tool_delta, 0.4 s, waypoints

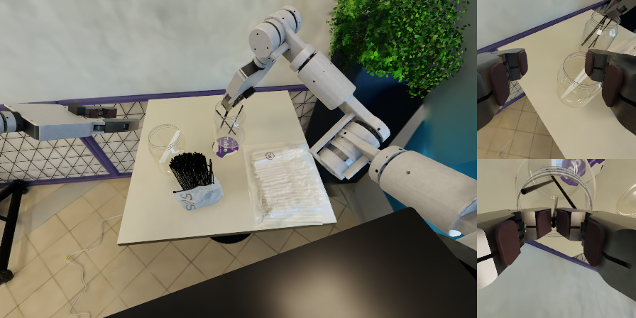R -37 625 754, -36 87 35, -71 -1 -70, 17. L -392 537 583, 43 59 68, 84 1 -54, 100. Base. Head -19 55. Camera 820, 0 80 60, 100 0 0

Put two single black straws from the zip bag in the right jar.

R498501509501501500499 L500500500500500500499 B500500500 E501499
